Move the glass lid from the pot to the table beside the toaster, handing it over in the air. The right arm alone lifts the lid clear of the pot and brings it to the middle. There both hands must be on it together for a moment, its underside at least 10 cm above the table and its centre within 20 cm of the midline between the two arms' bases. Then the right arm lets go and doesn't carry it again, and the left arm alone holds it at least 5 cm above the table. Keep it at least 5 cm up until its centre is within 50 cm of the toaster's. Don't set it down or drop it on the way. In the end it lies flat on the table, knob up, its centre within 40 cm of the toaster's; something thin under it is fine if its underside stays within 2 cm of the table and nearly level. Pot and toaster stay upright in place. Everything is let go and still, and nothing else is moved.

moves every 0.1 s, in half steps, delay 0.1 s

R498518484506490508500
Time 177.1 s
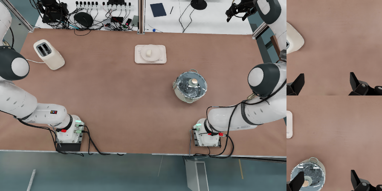C569 R639647424505600506600495506089e628607305 L374656432497600496600503495089e365608319

R493536468514480516500
R489552448521472525500
R490562424527468529500
R487564408529466531500
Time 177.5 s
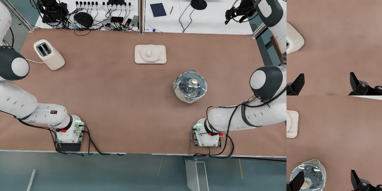C569 R638652424497599511599501516089e628606299 L374656432497600496600503495089e365608319

R483564404531464533500
R479566405531464533500
R478568411531464533500
R476568417531464533500
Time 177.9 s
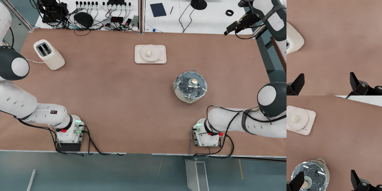C569 R637662413478595522593513535089e628605281 L374656432497600496600503495089e365608319

R472566423533464533500
R468564427533464533500
R464560429533464533500
R464558431533464535500
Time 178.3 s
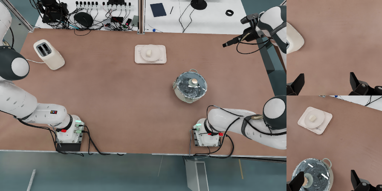C569 R636674402459587528582521554089e630606269 L374656432497600496600503495089e365608319

R462556433533464535500
R464554437533464535500
R462554439533464535500
R460552439533464535500
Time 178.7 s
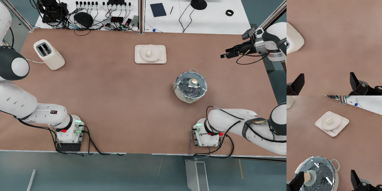C569 R633686392438573529564525573089e635608263 L374656432497600496600503495089e365608319

R458550439533464535500
R458548441533464535500
R458550445531464537500
R461554451531462535500
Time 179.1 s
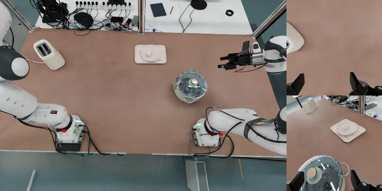C569 R629695383424559527547522586089e640609263 L374656432497600496600503495089e365608319

R465560457529462535500
R467566465527464533500
R467572469527464531500
R467576473527464529500
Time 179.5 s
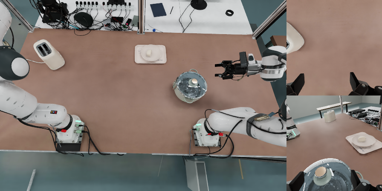C569 R624703373410540518526514596089e644608273 L374656432497600496600503495089e365608319

R471574479525464527500
R484560492516474518500
R488558500510478510500
R488550504508484506500
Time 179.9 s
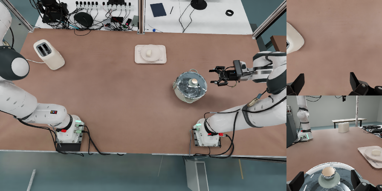C569 R619714367403524506508504600089e640607300 L374656432497600496600503495089e365608319

R486538504508486508500
R488524506508490508500
R488518506506496506500
R490514508e497510528
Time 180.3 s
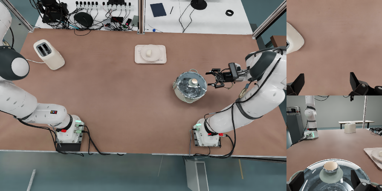C569 R617720366402522501501502600089e635610314 L374656432497600496600503495089e365608319

R492508508
R492506508
R496504510
R494508510
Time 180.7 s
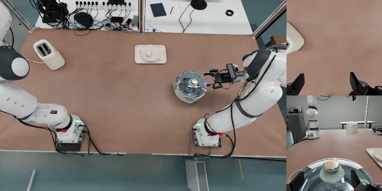C569 R615722366402521499499501600089e634611318 L374656432497600496600503495089e365608319

R492512508
R492512508
R494510506e508502502
R496506506e510500500
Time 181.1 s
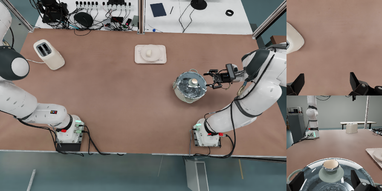C569 R615723366402521499499501600089e634612319 L374656432497600496600503495089e365608319

R498502508
R500500508
R500498506
R498498506
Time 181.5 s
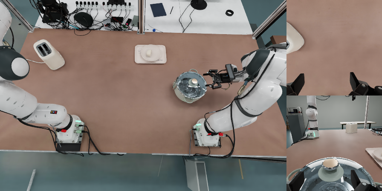C569 R615724367402521500500501600089e634612319 L374656432497600496600503495089e365608319

R496498502
R496498502
hold
hold
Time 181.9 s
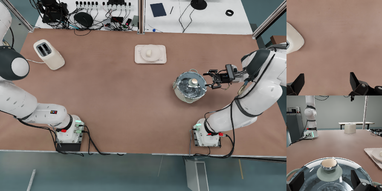C569 R614724367402521501501500600089e634612319 L374656432497600496600503495089e365608319

hold
hold
hold
hold
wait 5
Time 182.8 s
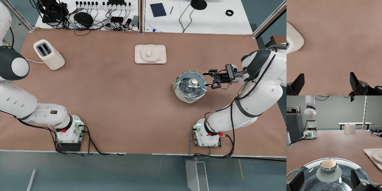C569 R614724367402521502502499600089e634612319 L374656432497600496600503495089e365608319

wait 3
R486508498
R468516499
R450522499
R436526498
R434524498
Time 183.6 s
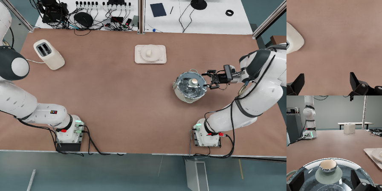C569 R611725367402520502502500600089e634612319 L374656432497600496600503495089e365608319

R436522498
R446516499
R456512499e498496492
R468508499e502496492
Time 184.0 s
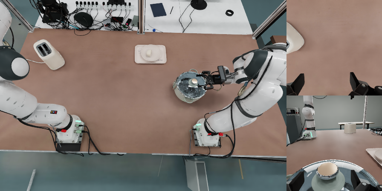C569 R601729367402520501502501600089e632612319 L374656432497600496600503495089e365608319

R476504501
R488498502
R496498502
hold
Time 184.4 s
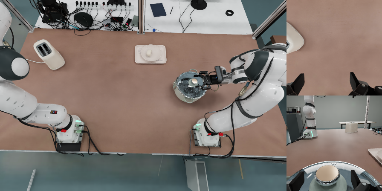C569 R599729367402521501501501600089e632611318 L374656432497600496600503495089e365608319

hold
R498500502500500500460
R498500502500500500460
R498500502500500500460
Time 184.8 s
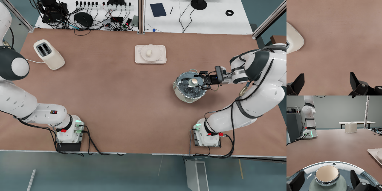C569 R599729367402521501501500600079e632611318 L374656432497600496600503495089e365608319

R498500502500500500460
R500500500500500500460
R500500500500500500460
R500500500500500500460
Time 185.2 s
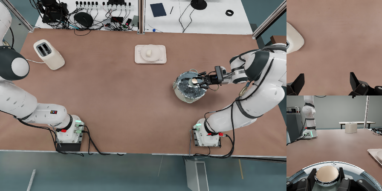C569 R598729367402521501501500600048e632611318 L374656432497600496600503495089e365608319

R500500500500500500460
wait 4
R500486500 L522504493
R500472500 L546508487
R496444502 L569514480
R492418502 L587518474
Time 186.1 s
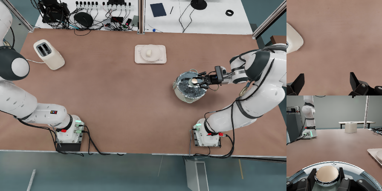C569 R598729367402521501502500600048e632610316 L377657432497600496600503495089e365608319

R472402505 L593520469502498498495
R452396505 L591518467504496498495
R428412506502494502490 L587518464504496498494
R410432504500494502490 L585516460
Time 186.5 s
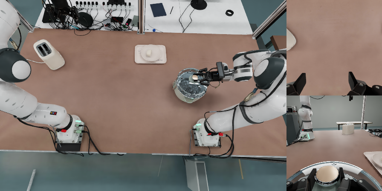C569 R596719370403522504504500600048e635607305 L391660429497600496600503495084e368608318

R398454509500494504490 L585514458
R394470515498496504490 L585514458504496496500
R396480519498496504490 L585516458504496496500
R399486523 L585518460504496496500
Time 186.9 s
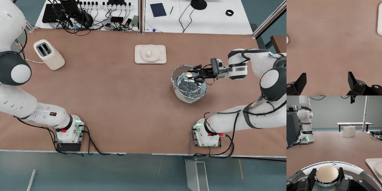C569 R580714372403522503503499600048e635605296 L406663425497600496600503496082e370608316

R399486527 L585518460504498496495
R399486529 L585518460504498496495
R401488531 L583518460504496496493
R401492533496496504490 L583520460
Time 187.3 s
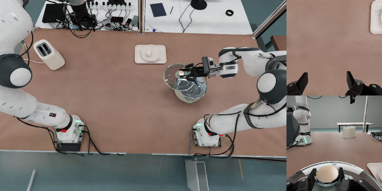C569 R568713375402522503503499600048e632605297 L418666422497600497600503496078e372608315

R399494537496496502490 L583520460
R397498541498494502490 L583522462
R395500543498494502490 L583524464
R393502543498494502490 L585526468
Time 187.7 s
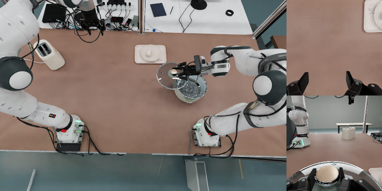C569 R555713378402522504504499600048e628606300 L430669417497600498600503497076e374608315

R391504543498494502490 L585528472502496496495
R389504543 L587532476502496496495
R389502543 L587534476502496498494
R387502543 L585534476
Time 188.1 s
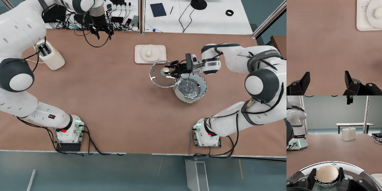C569 R541713382402522503503499600048e622607305 L443672412498600499600502497071e376608315

R387502543 L585536478
R385502543 L583536480
R385502543 L582536484
R383502541 L580536488504498500500
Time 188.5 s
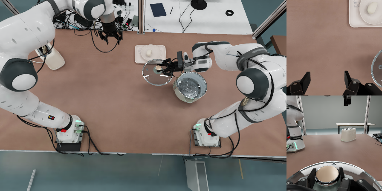C569 R527714386402522503503500600048e615609309 L456678407499600498600501498070e379610317

R383504541 L578538490506498500495
R381504541 L578538492506498500495
R381504541 L576542492504498502495
R381504541 L576546492
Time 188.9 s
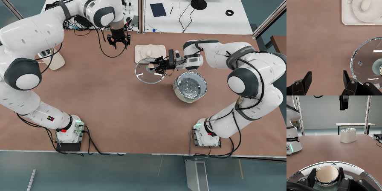C569 R513714390402522503503500600048e609611313 L468685403500600499600500499065e383611320

R379504541 L574552496
R383504539e443540548 L568554500
R407504531e455534541 L550540505
R417504528 L538534507
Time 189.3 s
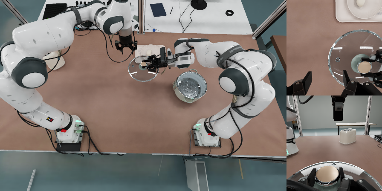C569 R498714394403523502502500600048e602615318 L478694400500600498600500499064e387614324

R429502530 L530528509
R437500530 L526524509
R445500528 L522516509
R449500523 L518516507
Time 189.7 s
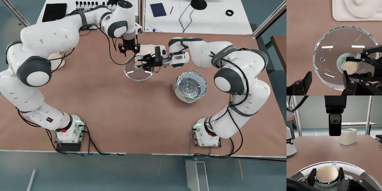C569 R492715397403523502502500600048e599617320 L481699400500600498600500499064e389616326

R451500519 L514514508
R452500517 L512514510
R452500515 L512514508
R454502513 L510512508
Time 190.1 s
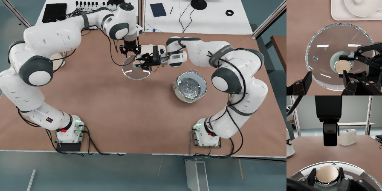C569 R489714398403522502502500600048e597619321 L483701400500600498600500499064e390617327

R454502513 L510512506
R454502511 L508512506
R456502511 L506510506
R462502509 L504506506
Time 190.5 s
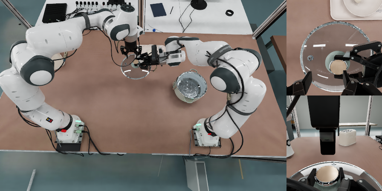C569 R486714399403522502502500600048e596619322 L484703400500600498600500499064e391617328

R466502507 L504504506
R468504505 L502502506
R470502505 L502500506
R470502505 L502500504
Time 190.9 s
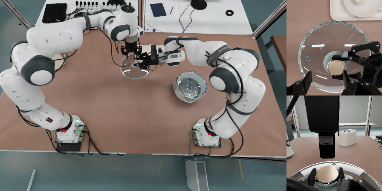C569 R485714400403522502502500600048e596620323 L484704400500600499600500499064e391617328

R472502503
R480504503
R490502502
hold
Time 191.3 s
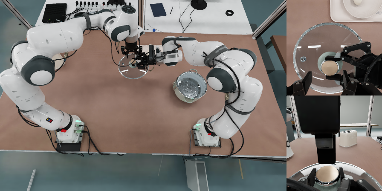C569 R481715400402521501501500600048e594622324 L484704401499600500600501499064e391617328

R506496502
R508494500
R506494498
R504496496
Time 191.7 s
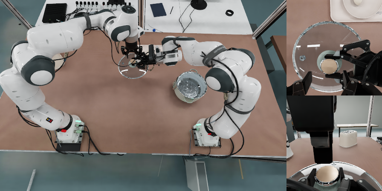C569 R481715401402521501501500600048e593622324 L484704401499600500600501499064e391618328

R502496494
R502496494
R502496494 L502520500
R502496494 L502538500
R502498494 L502540498
R504498494 L502544498
R504498496 L500538498
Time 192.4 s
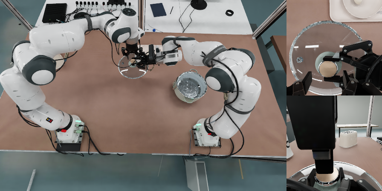C569 R481715401402521501501500600048e593622324 L485708401499600500600501499064e392618329

R504498496 L498532498
R502500496 L498524498
L496520498
L496518498
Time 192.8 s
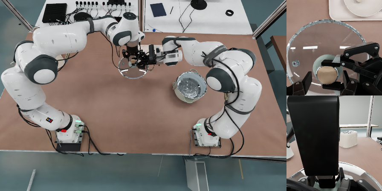C569 R482715400402520501501500600048e593622324 L485713401499600500600501499064e392619330

L496518498
L496518498
L496518498
L496516500
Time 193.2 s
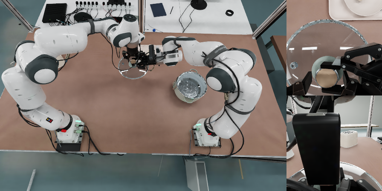C569 R482715400402521501501500600048e593622324 L485716401500600500600500499064e392620331

L496512500
L496506500
L496502500
L494500500
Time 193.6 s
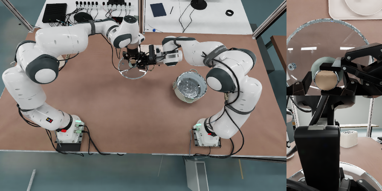C569 R482715400402521501501500600048e593622324 L485717401500600500600500499064e393620331

L494500500
L494500500
L496500500
L496500500
L496498500
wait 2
L498496498
L498496498
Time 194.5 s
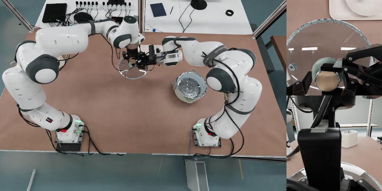C569 R482715400402521501501500600048e593622324 L485717401499600500600501499064e393620331

L498496498
L498496498
hold
hold
hold
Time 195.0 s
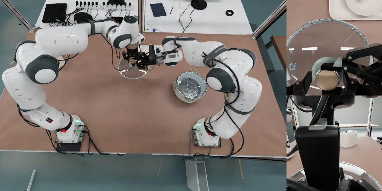C569 R482715400402521501501500600048e593622324 L485717401499600500600501499064e393620330

hold
hold
hold
hold
L502500502500500500460
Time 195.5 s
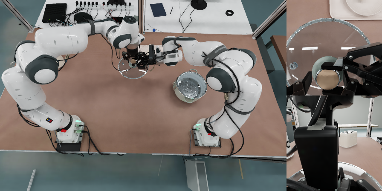C569 R482715400402521501501500600048e593622324 L485717400499600500600501499064e393619330

L502500502500500500460
L502500502500500500460
L500500502500500500460
L500500502500500500460
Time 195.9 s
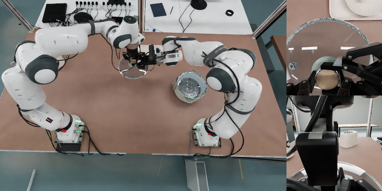C569 R482715400402521501501500600048e593622324 L485717401499600500600501499048e393619330

L500500502500500500460
hold
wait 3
R500500502500500500523
R500500500500500500523
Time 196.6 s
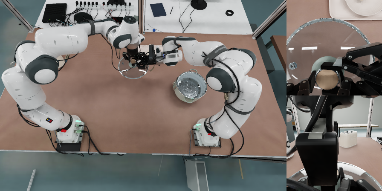C569 R482715400402521501501500600048e593622324 L485717401499600500600501499048e393619330

R500500502500500500523
R502502500500500500517
R504510496 L506494502
R506512494 L508492502
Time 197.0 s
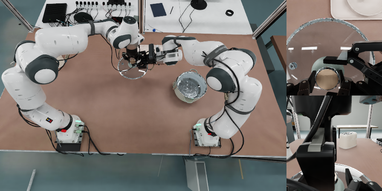C569 R481713401402520501501499600071e593622324 L484718401499600500600501500048e392619330

R506512494 L508492502
R504512494 L508492502
R504510494 L508492502
R502506496 L506494502
